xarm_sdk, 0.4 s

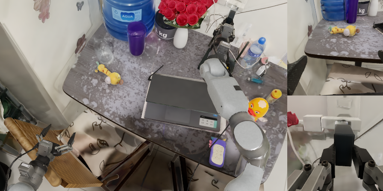R 943 -346 261, 94 -33 -7, -34 -94 -6, 25. L 423 332 157, 93 -25 -27, -26 -97 -1, 100. Camera 78 7 1177, 45 1 -89, 6 -100 2
right.set_servo_cartesian([943.0, -346.1, 260.7, -140.7, -84.7, -58.9])
right.set_gripper_position(215)
left.set_servo_cartesian([422.6, 332.1, 156.6, -178.5, -74.1, -16.6])
left.set_gripper_position(850)

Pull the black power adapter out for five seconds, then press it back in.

right.set_servo_cartesian([952.5, -349.0, 258.9, -141.2, -84.7, -58.3])
right.set_gripper_position(0)
left.set_servo_cartesian([422.6, 331.9, 156.7, -178.3, -74.1, -16.7])
